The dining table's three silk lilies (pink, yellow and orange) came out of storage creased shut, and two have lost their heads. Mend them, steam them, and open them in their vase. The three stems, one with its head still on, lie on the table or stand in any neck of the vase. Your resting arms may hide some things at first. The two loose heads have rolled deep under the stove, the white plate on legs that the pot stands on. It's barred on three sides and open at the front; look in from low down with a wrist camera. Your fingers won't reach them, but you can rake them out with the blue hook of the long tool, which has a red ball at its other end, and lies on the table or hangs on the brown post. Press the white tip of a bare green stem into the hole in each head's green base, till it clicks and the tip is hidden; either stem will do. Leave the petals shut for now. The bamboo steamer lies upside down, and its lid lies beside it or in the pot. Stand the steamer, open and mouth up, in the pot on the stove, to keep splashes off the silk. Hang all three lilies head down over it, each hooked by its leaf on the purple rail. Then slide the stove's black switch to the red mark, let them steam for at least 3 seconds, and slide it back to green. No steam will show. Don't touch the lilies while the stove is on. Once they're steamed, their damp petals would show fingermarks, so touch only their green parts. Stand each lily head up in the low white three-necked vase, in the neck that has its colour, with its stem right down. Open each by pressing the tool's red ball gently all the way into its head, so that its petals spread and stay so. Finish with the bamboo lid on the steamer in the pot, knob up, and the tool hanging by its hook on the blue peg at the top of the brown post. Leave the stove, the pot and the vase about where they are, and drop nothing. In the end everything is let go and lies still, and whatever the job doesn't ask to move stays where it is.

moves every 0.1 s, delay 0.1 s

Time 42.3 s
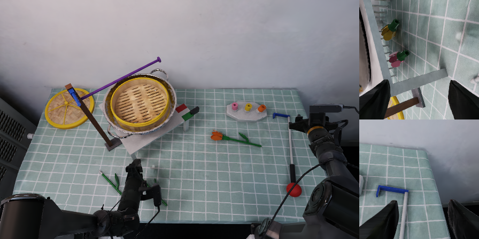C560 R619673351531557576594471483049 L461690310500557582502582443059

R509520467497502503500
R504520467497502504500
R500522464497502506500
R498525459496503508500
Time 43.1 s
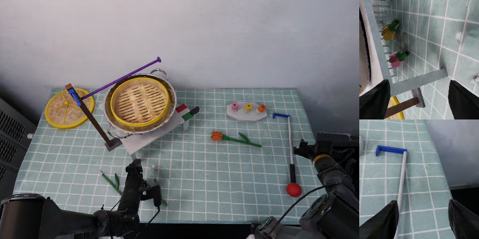C560 R619683330527563573596481481049 L461690310500557582502582443059

R488522469496502509500
R487519474497501508500
R487516477498502508500
R486515479498502508500
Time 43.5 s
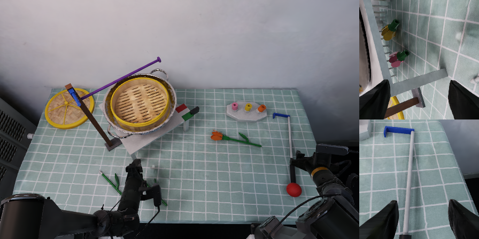C560 R615688321522567571597488481049 L461690310500557582502582443059

R488514482498502507500
R490512485498502506500
R492511487498501505500
R493510488498501504500
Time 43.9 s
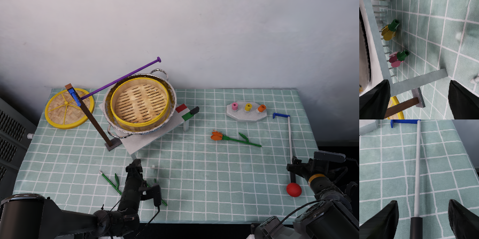C560 R611691316518568571598494480049 L461690310500557582502582443059

R493510489498501504500
R493510489498502504500
R493510489498502504500
R495509490498502504500
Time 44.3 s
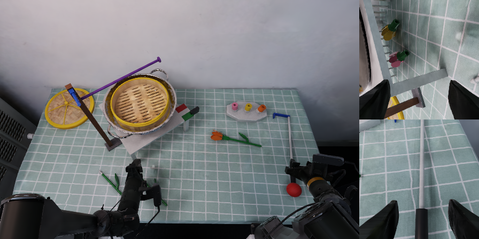C560 R610692314516569570598496481049 L461690310500557582502582443059

R497507493499502503500
R498506495499502502500
R498506495
R499506496
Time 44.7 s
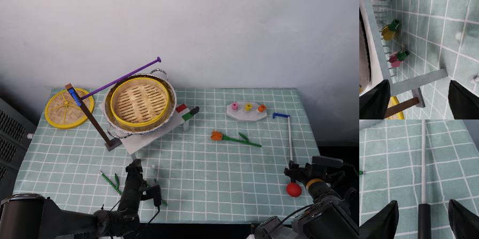C560 R609693313516570570598498480049 L461690310500557582502582443059

R499505496
R500504497
R500504497
R501503498
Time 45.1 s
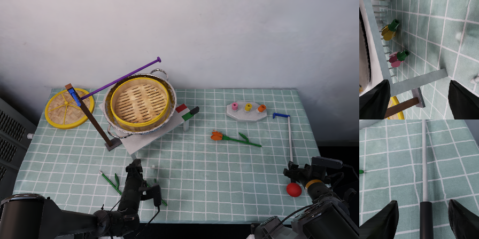C560 R608693312516570570598499479049 L461690310500557582502582443059

R501502498
R501502499
hold
hold
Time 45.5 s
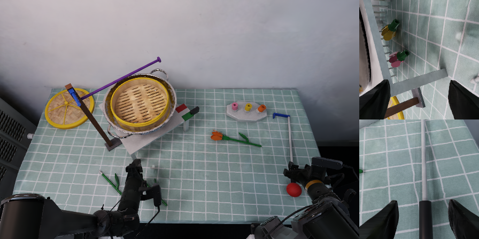C560 R608694312516570570598499479049 L461690310500557582502582443059

hold
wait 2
R502508505498500501494
R504517510497500501494
R504513510
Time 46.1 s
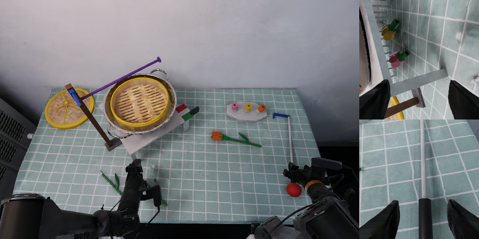C560 R609696312515571568598500478045 L461690310500557582502582443059

R505512510498500499500
R505512510
R504513509498500499500
R504507508
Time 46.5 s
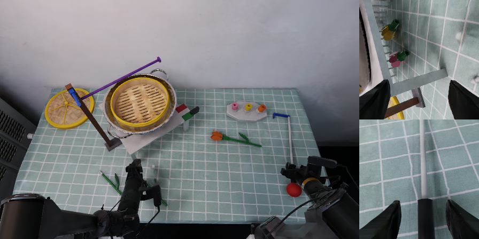C560 R609703314515574565597501477044 L461690310500557582502582443059

R503505507499499499500
R502505506499499499500
R502506506498499499500
R502506505
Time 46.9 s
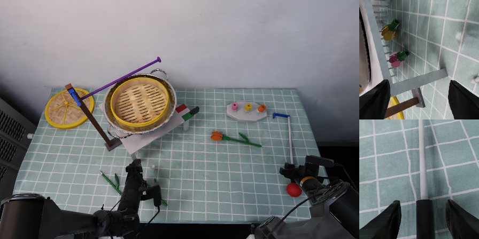C560 R610705315515576563597501477044 L461690310500557582502582443059

R502506505499499499500
R501506505499499499500
R501503506
R502500505
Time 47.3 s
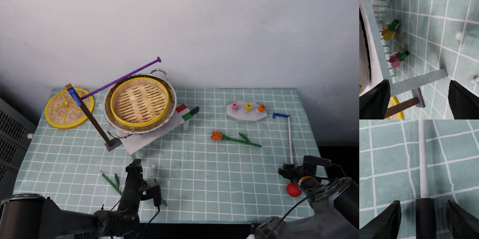C560 R609708315514578561597500477044 L461690310500557582502582443059

R502498505
R501497505
R501497505
R501497505
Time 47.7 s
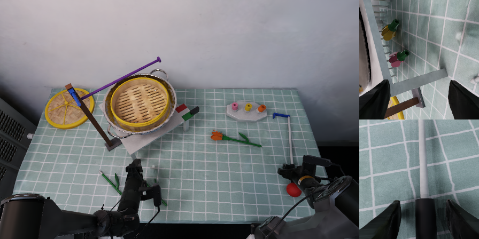C560 R610709315514578561597500477044 L461690310500557582502582443059

R501498504
R501498502
hold
hold
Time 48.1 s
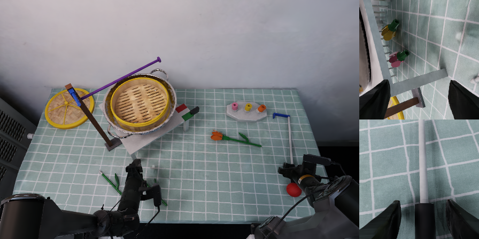C560 R610708316515578561597499477044 L461690310500557582502582443059

hold
R499499501500500500460
R499500501500500500460
R500500500500500501471
R500500500500501500482
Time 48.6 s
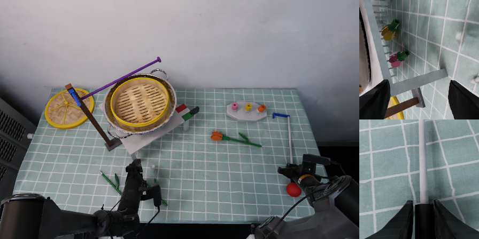C560 R610708316515578561598499478018 L461690310500557582502582443059

R500500500500501500482
R500500500500500500482
R500486501501500500490
R499471503503499500490
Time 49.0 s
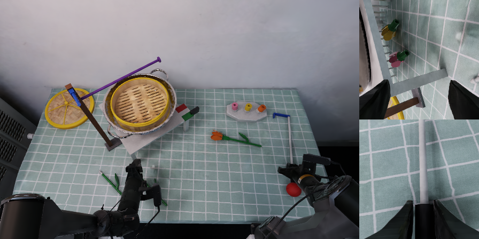C560 R610708316515578561597500477018 L461690310500557582502582443059

R502461507506502496490
R507458510509504492490
R511461510510507487490
R513463511510509485490
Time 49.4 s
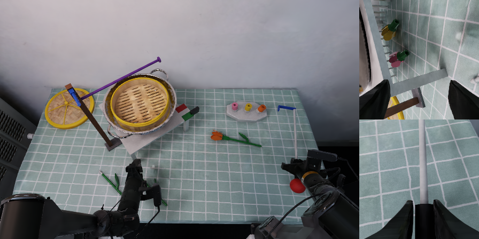C560 R611697319520572566597496476018 L461690310500557582502582443059

R509472505507510486490
R505480499505511489490
R491491493501509495490
R480498490499507500490
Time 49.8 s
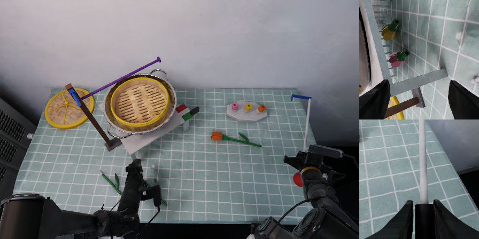C560 R613688321537563568592484465018 L461690310500557582502582443059

R468504489499503505490
R461507490498499509490
R459508491499497510490
R458507490498495509490
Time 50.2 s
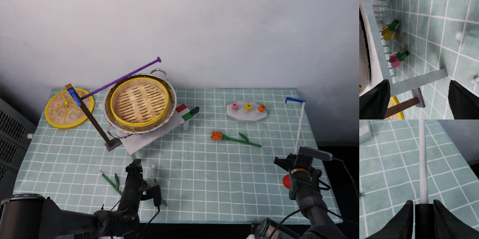C560 R603688318535566567592488463018 L461690310500557582502582443059

R458506488499493509490
R458505487498492508490
R458504486498488505490
R458503484499486504490
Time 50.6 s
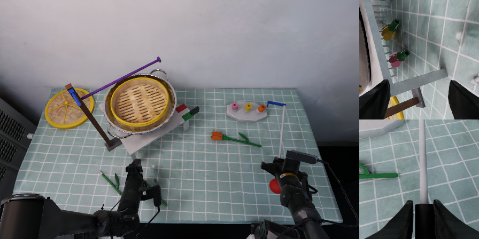C560 R588690315522570568596496473018 L461690310500557582502582443059

R463502485499487503490
R464503482499486502490
R464503479499484501490
R470503481499486501490
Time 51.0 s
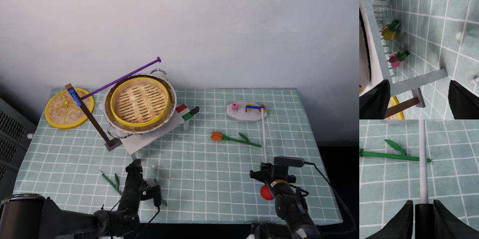C560 R575690311508571570599499490018 L461690310500557582502582443059

R469504481499484500490
R466504481499481500490
R462503483498478500490
R462502485497478500490
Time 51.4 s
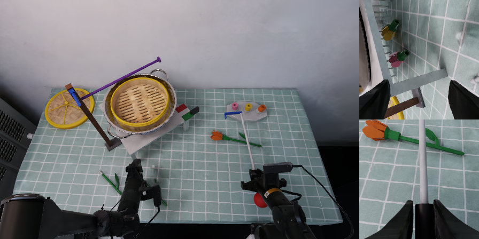C560 R564691305493571570600500510018 L461690310500557582502582443059

R475501491498485500490
R477498492499487500490
R478496494500487500490
R476495494500486500490
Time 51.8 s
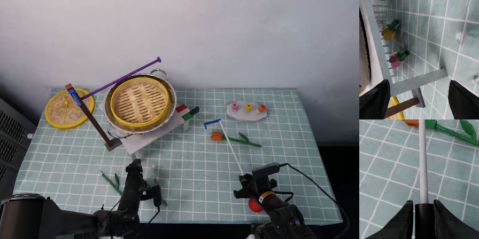C560 R554692301480574564596500529018 L461690310500557582502582443059

R484495497501491500490
R487495497501492500490
R489496496500493500490
R489496496500493500490
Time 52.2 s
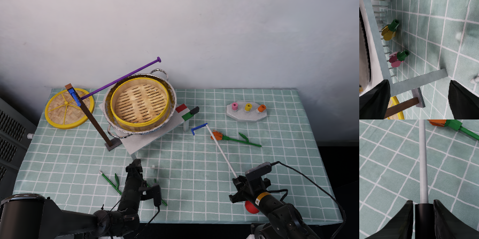C560 R549692299473574561592501540018 L461690310500557582502582443059

R489496497501494500490
R490495498501494500490
R490495498501495501490
R491495498501495501490
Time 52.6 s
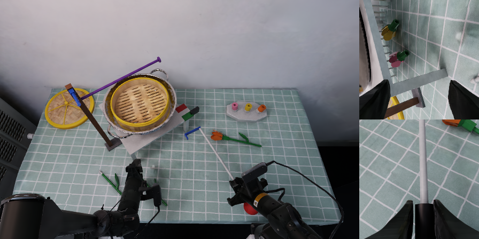C560 R546691297469575558588500547018 L461690310500557582502582443059

R492496498501495500490
R495496500501497500490
R497496501
R498497502
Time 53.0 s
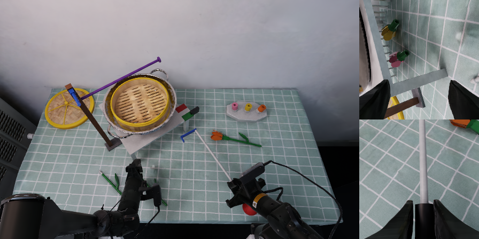C560 R544691296467575557587501550018 L461690310500557582502582443059

R498497502
R498497502
R499497502
R499498501
hold
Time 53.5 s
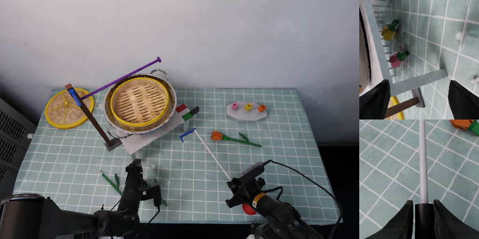C560 R544691297466575557586500551018 L461690310500557582502582443059

hold
hold
hold
hold
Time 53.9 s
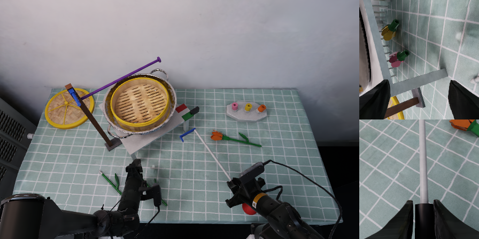C560 R544690297466575557586500551018 L461690310500557582502582443059

R490501492499492500490
R480503484499485500490
R479511481496483497490
R483518483493486494490
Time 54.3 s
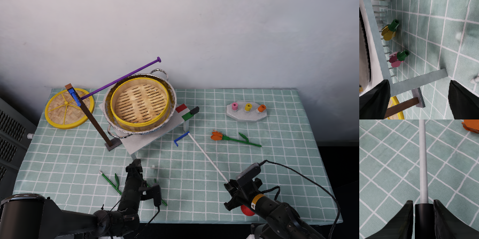C560 R540691294461575553581500559018 L461690310500557582502582443059

R486517494494491495490
R485512504497495498490
R483507511
R482505513501498501490
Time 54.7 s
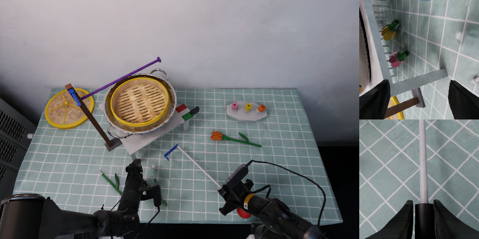C560 R535696292460581543574501567018 L461690310500557582502582443059

R481504514502498502490
R481504515502498502490
R476500520503499503490
R471497526503499503490
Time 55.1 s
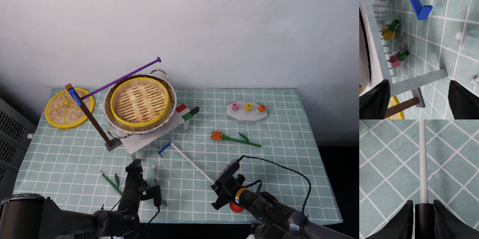C560 R529698296459580543573500569018 L461690310500557582502582443059

R476496522503499503490
R475494523503499503490
R476494523502500503490
R476493522502500503490
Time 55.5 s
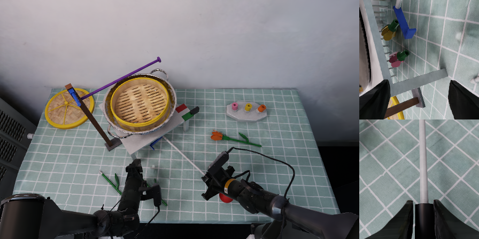C560 R521697304457579545572500569018 L461690310500557582502582443059

R481494517502500503490
R485498514
R487500512
R488501510
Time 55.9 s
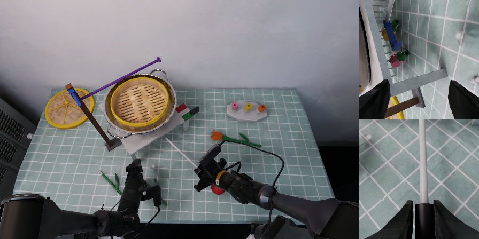C560 R515696311455577546572500569018 L461690310500557582502582443059

R490500509
R492500507
R493500507
R493500506
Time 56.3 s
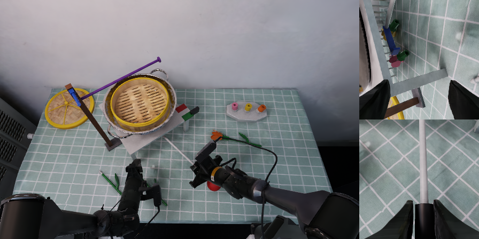C560 R512696313455577546572501569018 L461690310500557582502582443059

R493500507
R494500506
R496500504
R498500502
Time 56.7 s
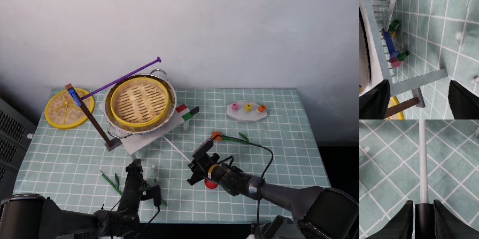C560 R510697315455577546572501569018 L461690310500557582502582443059

hold
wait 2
R488499511501499501490
R478499521
R476499523502499501490
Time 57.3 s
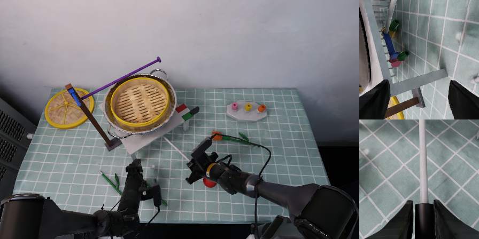C560 R507697317455577546572500570018 L461690310500557582502582443059

R474500524
R473502525502500501490
R475502522
R476503522501500502490
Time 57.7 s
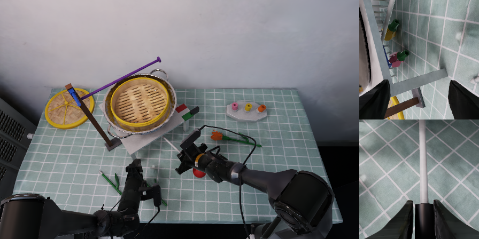C560 R498697326454575547571500570018 L461690310500557582502582443059

R477503521
R478503520501499502490
R483501516
R488505511500500500490
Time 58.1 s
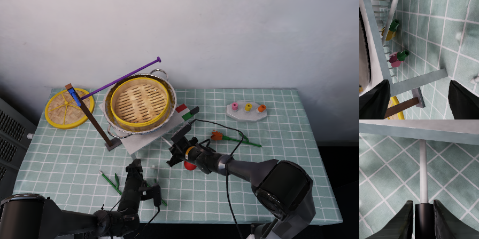C560 R490699333452574548571500571018 L461690310500557582502582443059

R491507509498501498490
R494508507497500497490
R496508505497500497490
R499510501496500496490
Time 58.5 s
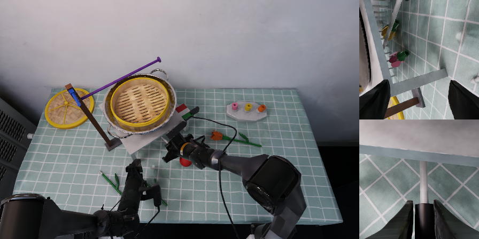C560 R487701337453574547571500570018 L461690310500557582502582443059

R501511500495500495490
R502511499495500495490
R502511498495500495490
R502508498496500496490
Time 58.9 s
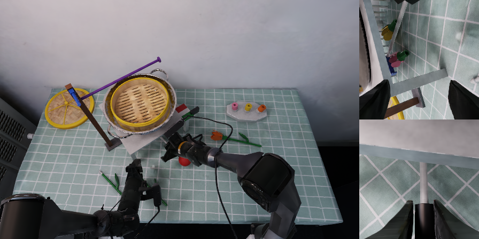C560 R486704338456578544571500571018 L461690310500557582502582443059

R503505498497500497490
R503502498
R502501498
R502501498
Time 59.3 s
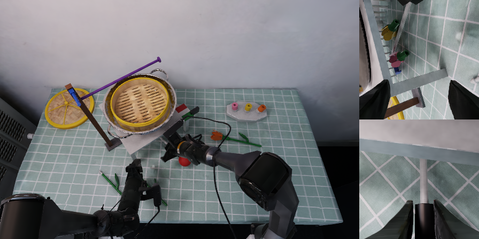C560 R486705338457580543571500571018 L461690310500557582502582443059

R502501498
R502501498
hold
hold
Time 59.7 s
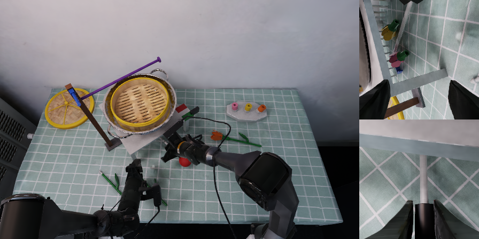C560 R487705337458580542571500571018 L461690310500557582502582443059

hold
hold
R511497490499500499490
R523495480498501498490
R522496481
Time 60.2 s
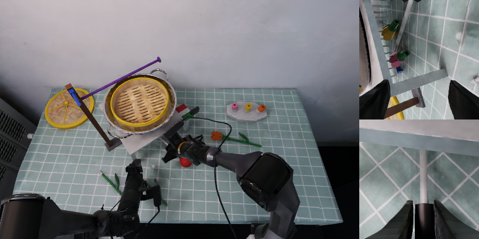C560 R488705336458581541571500571018 L461690310500557582502582443059

R525497478498501498490
R528497475498501498490
R524498479
R525498477498500498490
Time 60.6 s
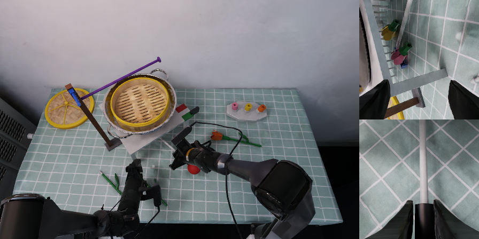C560 R496703328460583540571500571018 L461690310500557582502582443059

R527497475
R523498478
R525500477498500499490
R527500474498500499490
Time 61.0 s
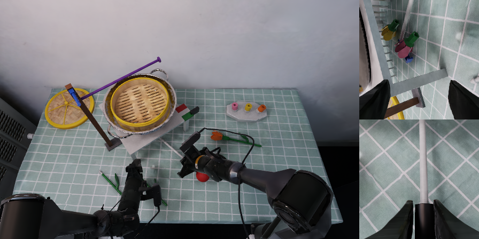C560 R503702320461584538571500571018 L461690310500557582502582443059

R523500479
R525500477
R527500474499500499490
R524501478
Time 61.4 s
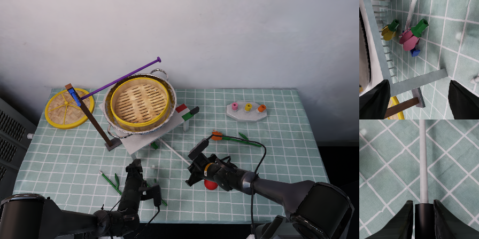C560 R511701312462584537571501571018 L461690310500557582502582443059

R525503476
R527503473
R523503477
R523504476500499500490
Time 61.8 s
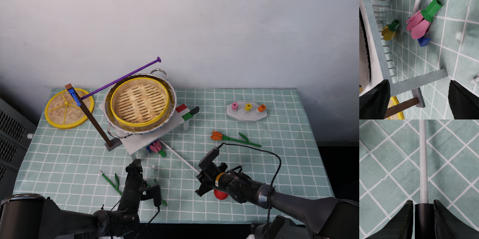C560 R519700304462585537571501571018 L461690310500557582502582443059

R525505473
R521505477
R522507475500498500490
R522507474501498501490
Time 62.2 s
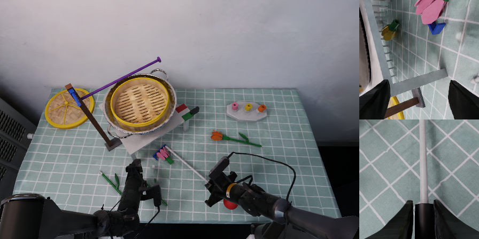C560 R526701297461584537570501571018 L461690310500557582502582443059

R521508475
R509497489502499502490
R496486502504499504490
R494478505505500505490
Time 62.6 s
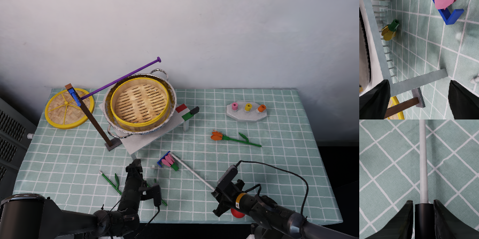C560 R530700291458582539569501573018 L461690310500557582502582443059

R495473504506500506490
R499482502504500504490
R500492501
R500498501
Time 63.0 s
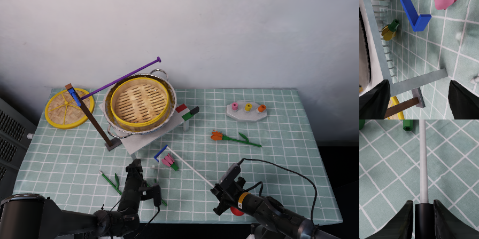C560 R529694292454578543569501573018 L461690310500557582502582443059

hold
hold
hold
hold
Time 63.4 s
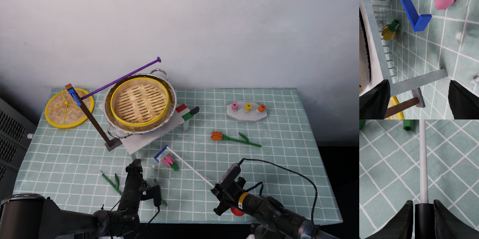C560 R529694292454578543568500573018 L461690310500557582502582443059

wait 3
R509490507504506504490
R518480513508512509490
R527496509502514503490
R532519500493513494490
R525524495490508492490
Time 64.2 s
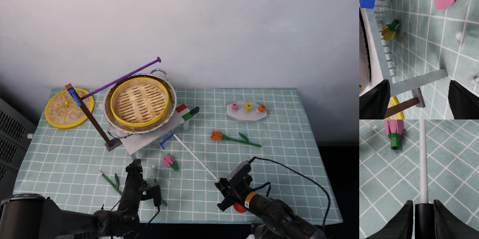C560 R533689296454572553576500565018 L461690310500557582502582443059

R515523497491505493490
R506522501493503494490
R499518508496503497490
R494511514499503500490
